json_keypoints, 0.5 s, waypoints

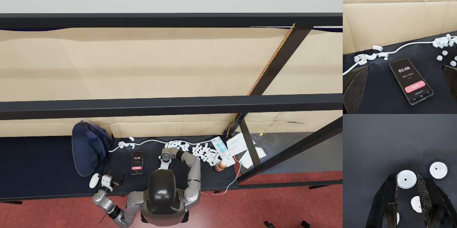R 215 -6 35, -32 5 -94, 19 98 -1, 19. L 168 273 184, 89 -38 -23, -39 -92 4, 82. Camera -81 -13 1233, 53 -3 -85, -1 -100 2
{"right": {"points": [253.6, -12.2, 148.2, 211.0, -25.0, 35.1, 218.6, 13.4, 34.7]}, "left": {"points": [60.9, 319.6, 212.3, 148.3, 226.3, 186.4, 187.8, 320.4, 182.3]}}

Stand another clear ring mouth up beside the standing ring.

{"right": {"points": [255.9, -10.5, 128.0, 212.4, -15.0, 15.5, 218.1, 10.8, 15.3]}, "left": {"points": [60.8, 319.6, 212.4, 148.2, 226.3, 186.5, 187.7, 320.5, 182.4]}}
